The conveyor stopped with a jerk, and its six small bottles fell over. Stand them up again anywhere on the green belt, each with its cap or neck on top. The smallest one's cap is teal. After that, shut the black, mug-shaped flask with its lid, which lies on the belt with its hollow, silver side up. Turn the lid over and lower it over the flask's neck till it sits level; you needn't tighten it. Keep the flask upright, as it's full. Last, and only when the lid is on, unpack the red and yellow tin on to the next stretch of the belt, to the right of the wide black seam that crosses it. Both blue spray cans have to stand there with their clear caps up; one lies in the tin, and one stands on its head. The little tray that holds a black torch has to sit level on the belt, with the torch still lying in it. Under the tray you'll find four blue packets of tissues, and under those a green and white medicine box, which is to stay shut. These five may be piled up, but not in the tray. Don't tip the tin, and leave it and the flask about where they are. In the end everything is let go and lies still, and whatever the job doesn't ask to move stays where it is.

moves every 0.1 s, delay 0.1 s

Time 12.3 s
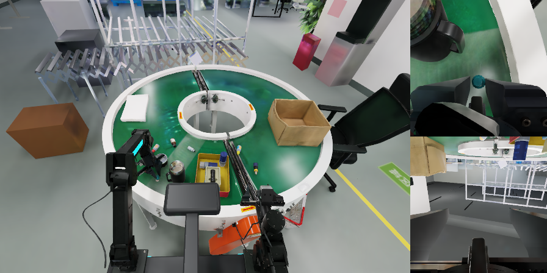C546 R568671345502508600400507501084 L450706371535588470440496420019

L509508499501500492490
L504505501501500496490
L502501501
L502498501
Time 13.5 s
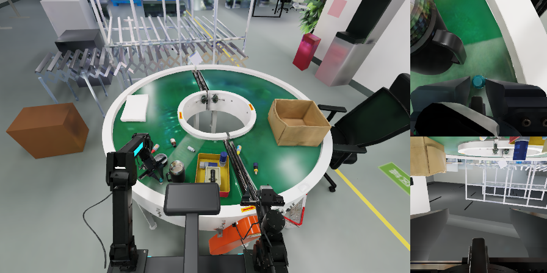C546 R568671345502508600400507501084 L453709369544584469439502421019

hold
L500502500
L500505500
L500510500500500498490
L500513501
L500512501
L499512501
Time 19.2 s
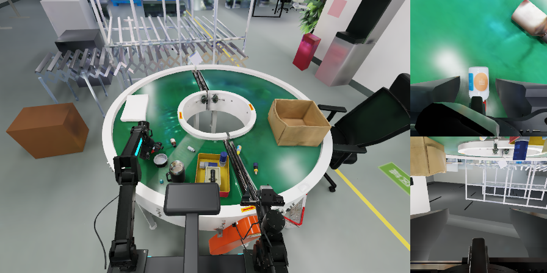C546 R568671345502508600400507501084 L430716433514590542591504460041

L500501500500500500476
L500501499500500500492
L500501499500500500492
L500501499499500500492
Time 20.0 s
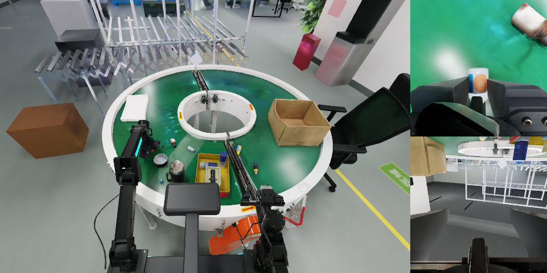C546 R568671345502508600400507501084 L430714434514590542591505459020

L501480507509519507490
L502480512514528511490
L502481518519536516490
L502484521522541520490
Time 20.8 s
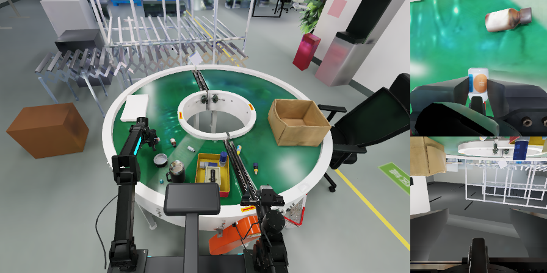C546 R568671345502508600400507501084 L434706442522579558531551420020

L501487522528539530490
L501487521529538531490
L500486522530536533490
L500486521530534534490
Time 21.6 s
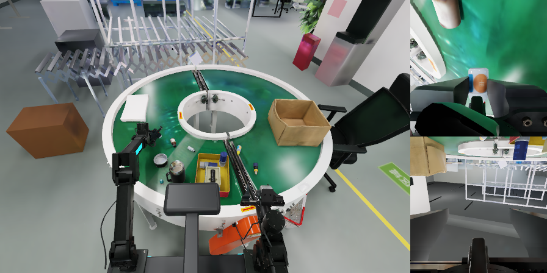C546 R568671345502508600400507501084 L436707451527558577425562479020

L502490515530523539490
L503493513529520537490
L503500509524516530490
L502502507520512524490
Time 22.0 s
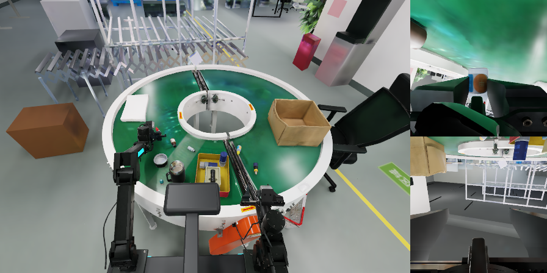C546 R568671345502508600400507501084 L435708455526546585404523517020

L502503505513507515490
L501504504508504508490
L501501503505502503490
L501496502504501501490
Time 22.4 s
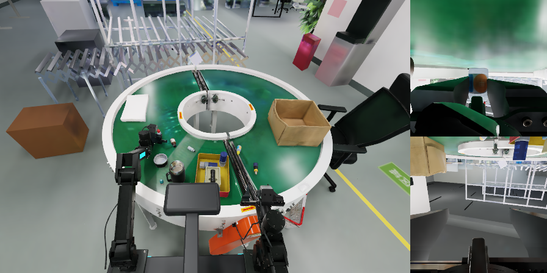C546 R568671345502508600400507501084 L435712456525541588404504526020

L501492502504501500490
L501492502503501500490
L501492502503501500490
L501492502503501500490
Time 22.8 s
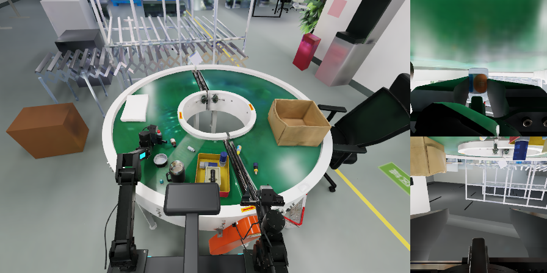C546 R568671345502508600400507501084 L435713456525540588404503526020

L501493502
L501495501
L501497501
L500497501
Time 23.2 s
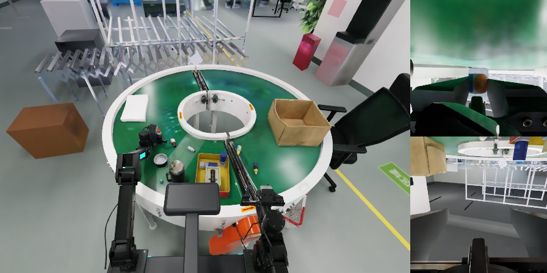C546 R568671345502508600400507501084 L436712456526539589404503527020

L500498500
hold
hold
hold
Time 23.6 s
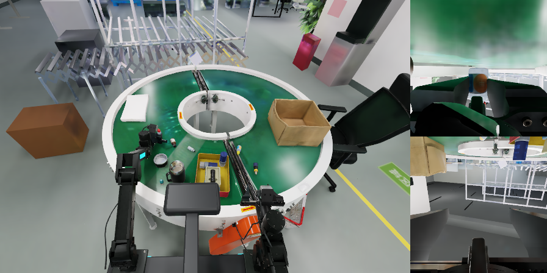C546 R568671345502508600400507501084 L436711456526538589404503527020

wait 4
L500505500
L500509501
L500512500
L500515500
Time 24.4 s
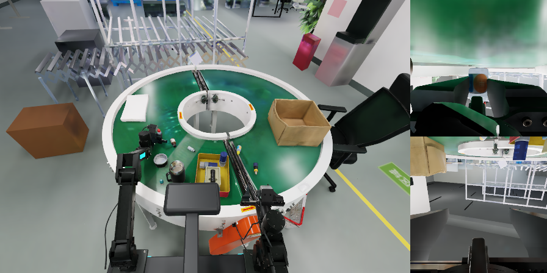C546 R568671345502508600400507501084 L436712457526537589404502527020

L500510500
L500506500
L500503500500500500529
L500503500500500500529
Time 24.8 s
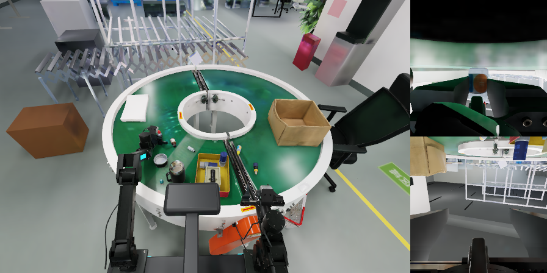C546 R568671345502508600400507501084 L436714456526538589404503527024

L500503500499500500520
L500504500
L500504500
L500504499
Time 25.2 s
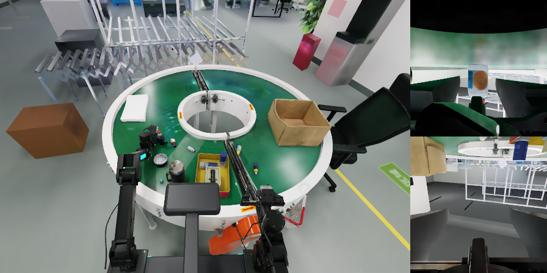C546 R568671345502508600400507501084 L436714457526538589404502527047

L500503499
hold
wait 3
L499499496
L498497491
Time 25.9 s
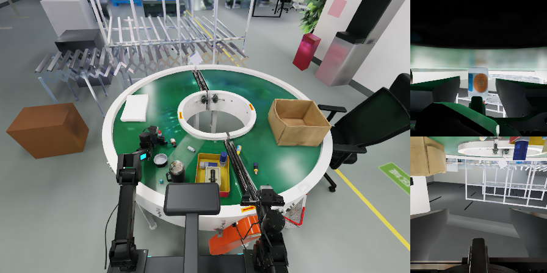C546 R568671345502508600400507501084 L436715456526539588404503527047

L496490483500499500500
L494480477501498499500
L503474477493488494500
L513474477484479489500
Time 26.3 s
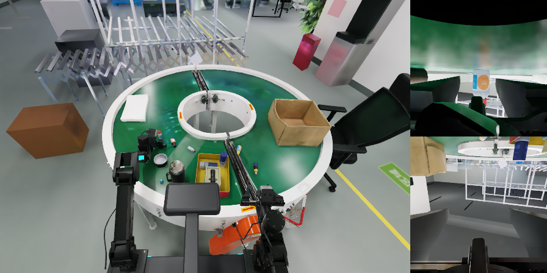C546 R568671345502508600400507501084 L435714448525542587403506525047

L529475479479469490500
L546479478478466492500
L547489478482467499500
L541495478486470505500
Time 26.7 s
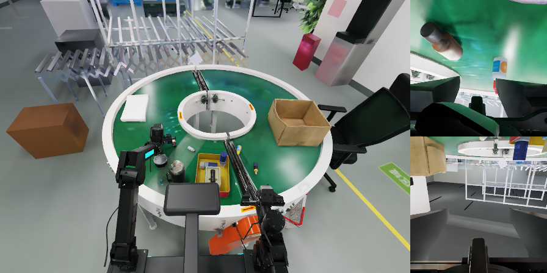C546 R568671345502508600400507501084 L449704442501560580402517489047

L525504484491477508500
L514512489494482509500
L501515496497489506500
L496512501499494504500
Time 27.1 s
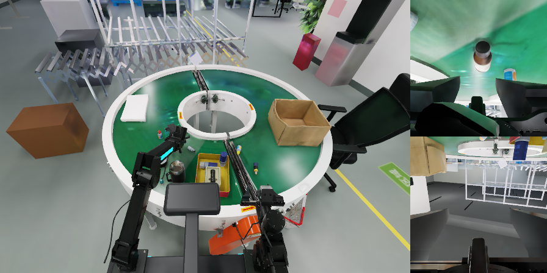C546 R568671345502508600400507501084 L462706438478568570407506465047

L494504504501496501500
L495498503502497501500
L496496501
L497496501
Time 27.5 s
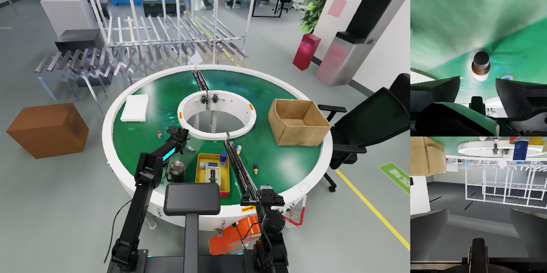C546 R568671345502508600400507501084 L461709438475568569408504462047

L497496501
L497496501
L498496501
L499497501
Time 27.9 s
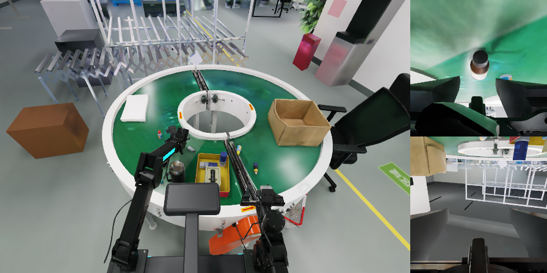C546 R568671345502508600400507501084 L461709438474567569408503461047

L499498500
hold
hold
hold
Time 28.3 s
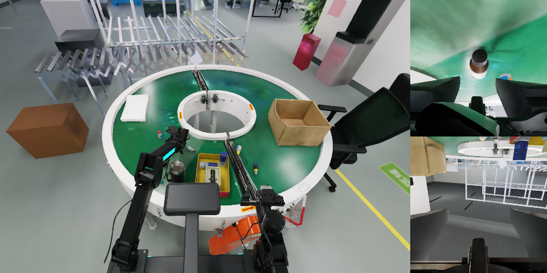C546 R568671345502508600400507501084 L460709438473567569408504461047

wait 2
L499504502
L499509504
L497516507
L496524509
L497521507
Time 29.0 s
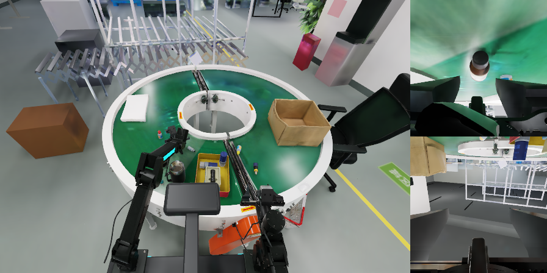C546 R568671345502508600400507501084 L459711440473566570408504460047

L498515505
L501507504500502500467
L502504502500502500467
L502504501499501500479
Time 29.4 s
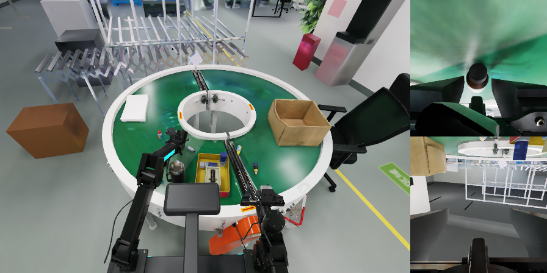C546 R568671345502508600400507501084 L458715442472566570408504460032

L502504500499501500486
L502504500499501500486
L502504500499501500486
L501498499
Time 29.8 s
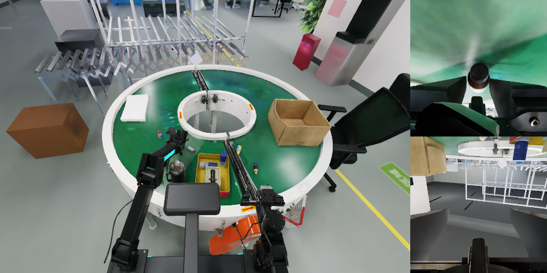C546 R568671345502508600400507501084 L458715442472566570408504460029

L501491499
L497482498498499495490
L493474498497497490490
L483472497496489477490
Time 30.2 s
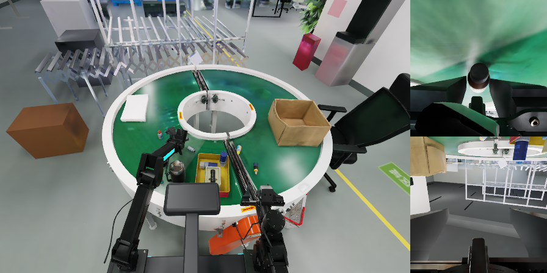C546 R568671345502508600400507501084 L458713441475569568408505460029

L474477495494483467490
L468487490491477459490
L467493487489474456490
L471495484488471455490
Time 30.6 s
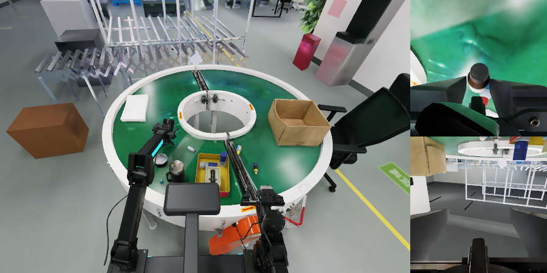C546 R568671345502508600400507501084 L449705440492580559429537440029

L474496484487470455490
L475499483485469457490
L475501483484468457490
L475503482482467458490
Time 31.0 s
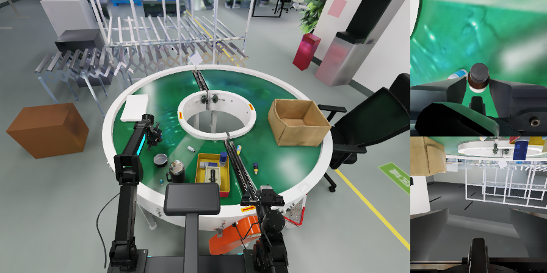C546 R568671345502508600400507501084 L437702436517585550484552416029

L477502483482468459490
L478504483481470462490
L481505484481471464490
L487508486484477470490
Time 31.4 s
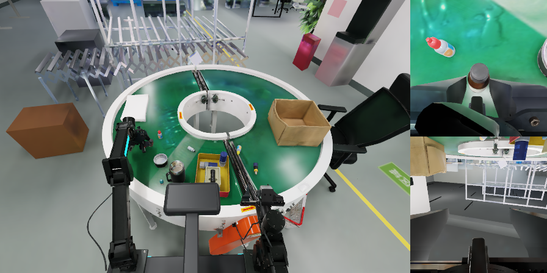C546 R568671345502508600400507501084 L425703431539580545541529413029

L491509489487482476490
L497511495492490485490
L501512498496496492490
L503508499498499497490
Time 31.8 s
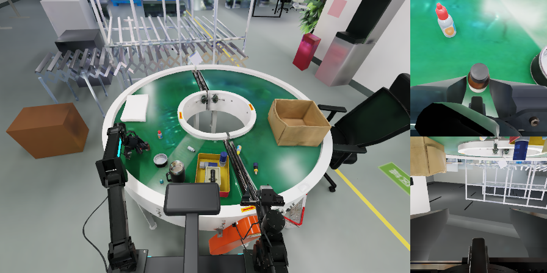C546 R568671345502508600400507501084 L420707428549575544562505422029

L503502499
L503499499
L503499499
L503498499
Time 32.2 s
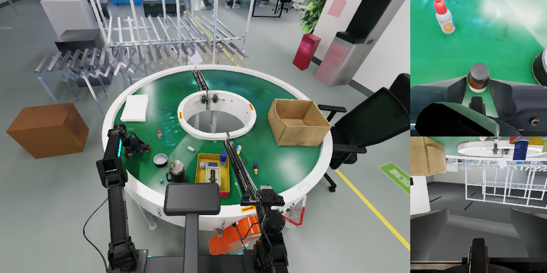C546 R568671345502508600400507501084 L420709428550575544563504422029

L503498499
L503499498
L502498499
L501498499
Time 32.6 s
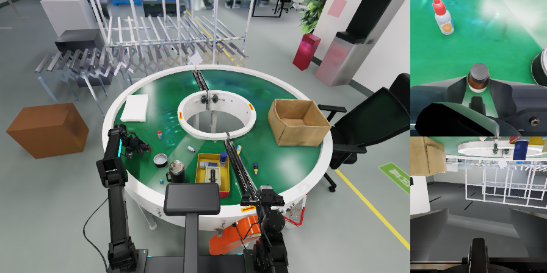C546 R568671345502508600400507501084 L421709428550575544563503422029

L501498500
hold
hold
hold
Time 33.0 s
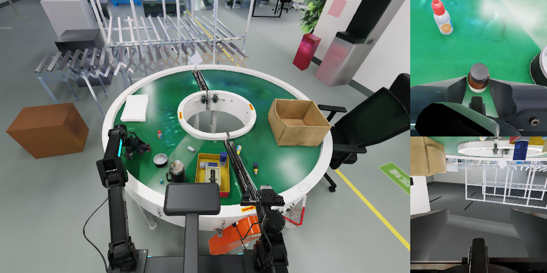C546 R568671345502508600400507501084 L421709427551574544563503422029

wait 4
L500502500
L500503500
L499504500
L500504500
L500503500
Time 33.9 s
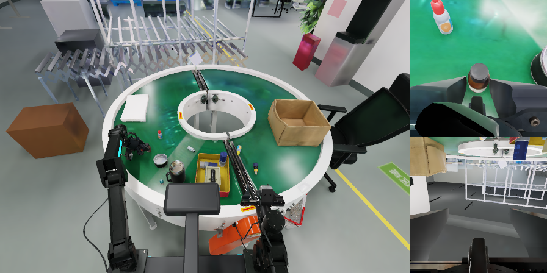C546 R568671345502508600400507501084 L421710427551574544563503422029

hold
L499501500500500500523
L499501500500500500523
L499501500500500500517
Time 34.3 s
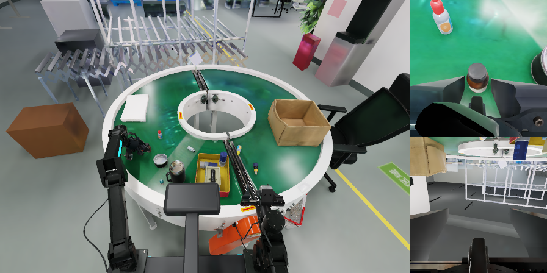C546 R568671345502508600400507501084 L421710427551574544563503422041

hold
hold
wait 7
R500501501498500497500 L497496497
R500501502495499493500 L494491495
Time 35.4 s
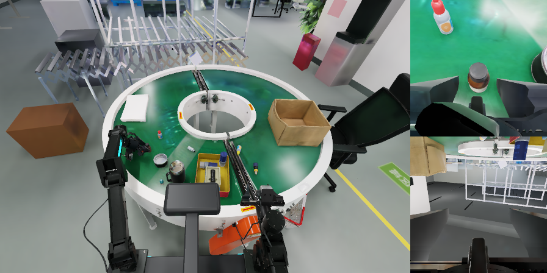C546 R568671345502509600400507501084 L421710428551574544563503422050

R500503507488498484492 L488480488500501502507
R499504511483496477492 L484469483501503503507
R500506517479492469486 L487467476505508508516
R500507521476489464489 L493471470507512512512
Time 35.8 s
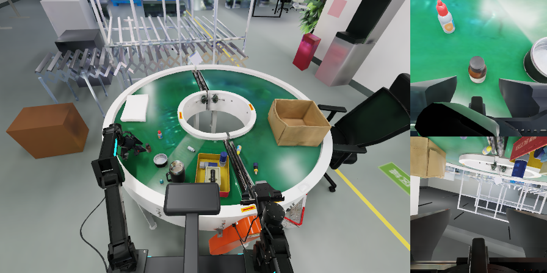C546 R567672348502524597404528495076 L416703423550575543561505421059

R500509528475485461484 L500474466512518518518
R500510531475482459489 L503475465516523522513
R500512537476478458486 L505476464519526525510
R500513540476474458491 L506477464521527527500
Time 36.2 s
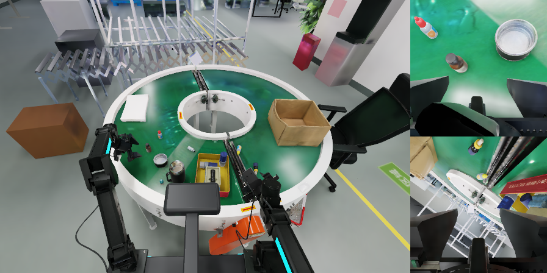C546 R567673360503550586432564465057 L418693408544579543540526412080

R500515544478471459494 L507479462523528529500
R500516546479468459500 L507479462525528531500
R500517549480466460500 L508478462527528533500
R500518551481464461500 L508477462529528535500
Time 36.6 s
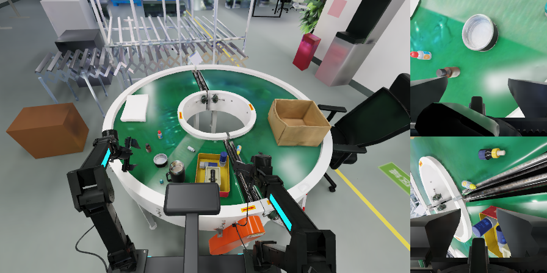C546 R565677378506569573488573432050 L423686391531581550495554416082

R500520552482462463500 L507476462530528537500
R500522552483461464500 L507476463531527538500
R499523554484459464500 L507476465532524539500
R498525555485458464500 L508476466533522539500
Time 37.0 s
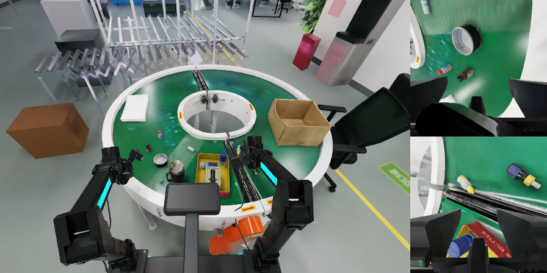C546 R562683400510578562551550430050 L428680373517571568445564447082

R497530556486458465500 L507475468534518539500
R497533557487459467500 L507475470534516539500
R496538547489468474500 L507476472534512538500
R495540536491476480500 L507476474534510536500
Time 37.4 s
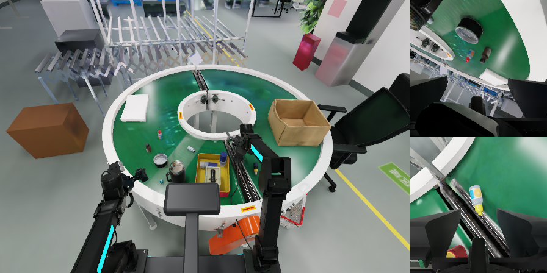C546 R559692422513580559592512463050 L432675358506547588410541484082

R496535519494487489500 L505478479529507530500
R498529508496494495500 L504479483525505525500
R500518502497498498500 L503483489519502517500
R500512501 L503487493513501511500
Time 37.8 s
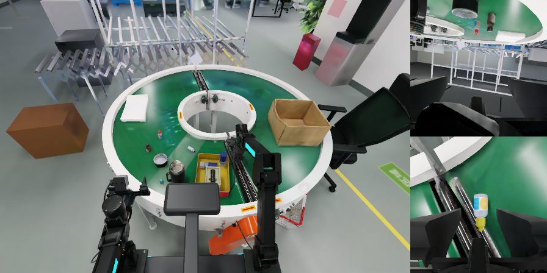C546 R557702429514580558598499478050 L433672351503519598400510501082

R500510500 L501490496508501506500
R499512498 L501491498505500503500
R499513497497499500500 L501493499504501501500
R499513497497499500500 L501493499503501501500
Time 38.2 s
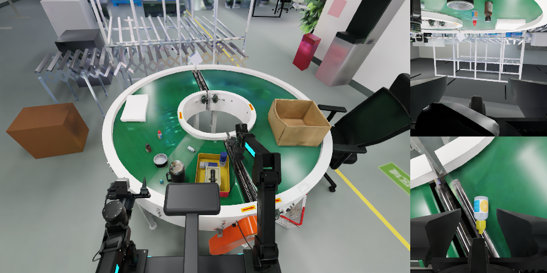C546 R558702430514580558598498478050 L433670350502513599400503501082

R499510498 L501493499503501501500
R500506498 L502494499503501501500
R500503499 L502495500
L501497500
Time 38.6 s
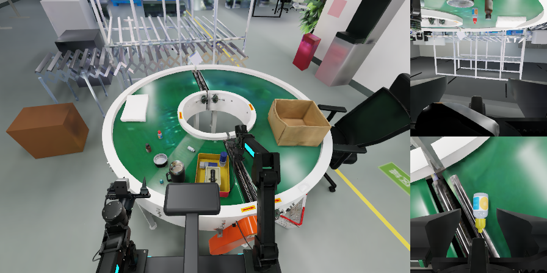C546 R558704430514581557598498479050 L433669350502512599400502502082

hold
hold
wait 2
R500504501
R501507501
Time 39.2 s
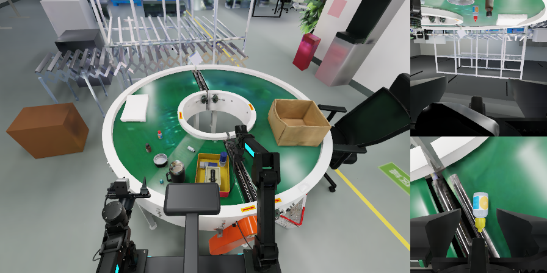C546 R557704429514581556598497479050 L434669350502511599400502502082

R502514504
R503519507
R503521507
R503518507
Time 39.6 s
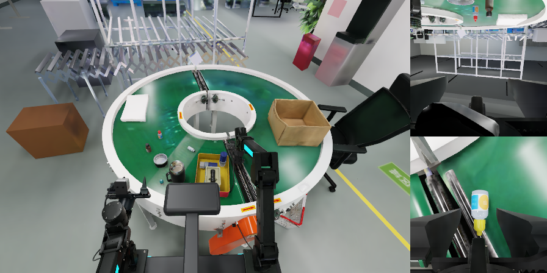C546 R558711430514582555598497479050 L434669350502511599400502502082

R502510506
R502506505
R501501504502501500463
R500500503501501500463
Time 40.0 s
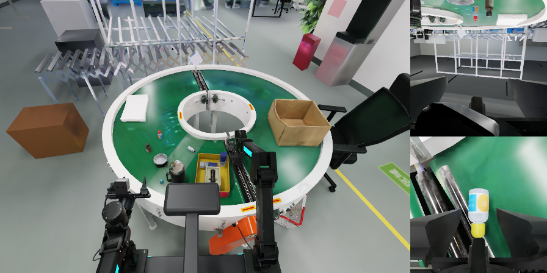C546 R558715432513582556598498480043 L434669350502511599400502502082

R504500501500502498476
R507501499500502498493
R505501499500502499493
R503501499499501499493
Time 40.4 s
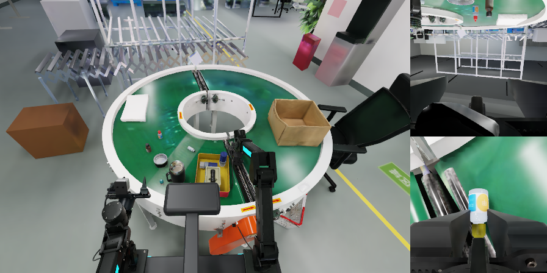C546 R558715432513581557598498480020 L434669350502511599400502502082

R502495499
R501489499
R501478502502502505490
R503469505504504510490
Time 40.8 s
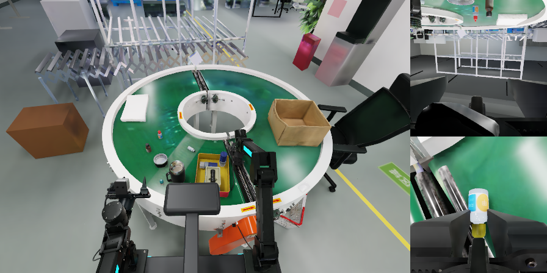C546 R559715431515583554598497478020 L434669350502511599400502502082

R504467510506511522490
R506474511507517531490
R504483510505524539490
R501485511505528543490
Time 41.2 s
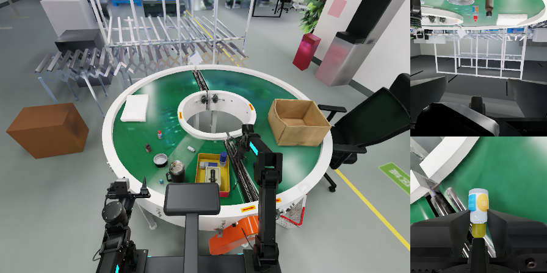C546 R563705435502582557590524463020 L434669350502511599400502502082

R497487512503530545490
R496490512501530546490
R497490513499530547490
R497489513497529547490
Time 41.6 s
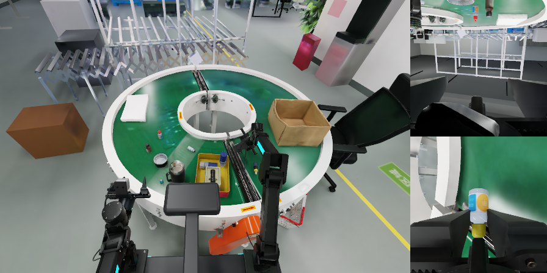C546 R566702439483578560546560434020 L434669350502511599400502502082

R496490513495528547490
R496491512493527548490
R495492511491525549490
R496492511489524549490
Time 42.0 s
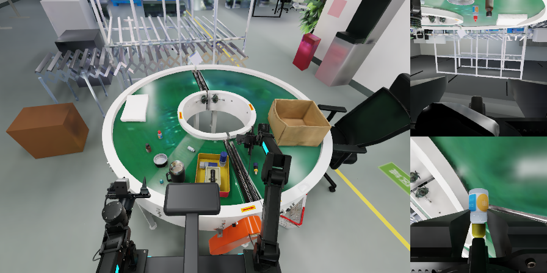C546 R568701443464570562483560422020 L434669350502511599400502502082

R496494511488521546490
R496495510488518543490
R495498508490513536490
R496500507492510529490
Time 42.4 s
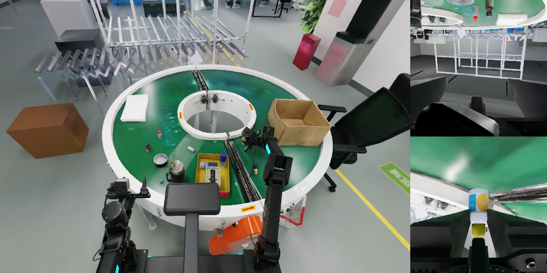C546 R570704445448559562437523426020 L434669350502511599400502502082

R496503505496505517490
R496504504500502509490
R496499504503499504490
R497496503503498502490
